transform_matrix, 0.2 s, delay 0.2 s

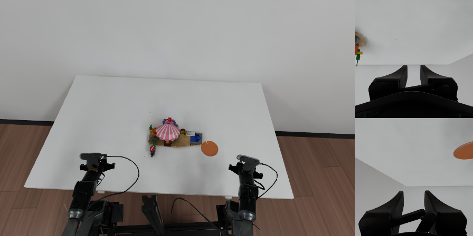R 200 -363 169, 75 -27 -60, 30 95 -5, 31. L 215 314 175, 80 7 -59, -7 100 2, 20. Camera -156 -22 1053, 57 -2 -82, 1 -100 3
right matrix: -0.588 0.301 0.751 0.200 0.147 0.952 -0.267 -0.363 -0.796 -0.047 -0.604 0.169; gripper: 0.031
left matrix: -0.590 -0.073 0.804 0.215 -0.023 0.997 0.073 0.314 -0.807 0.024 -0.590 0.175; gripper: 0.020

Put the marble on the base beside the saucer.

right matrix: -0.568 0.286 0.772 0.206 0.118 0.956 -0.268 -0.363 -0.815 -0.061 -0.576 0.176
left matrix: -0.589 -0.073 0.805 0.216 -0.023 0.997 0.073 0.314 -0.808 0.024 -0.589 0.175; gripper: 0.021
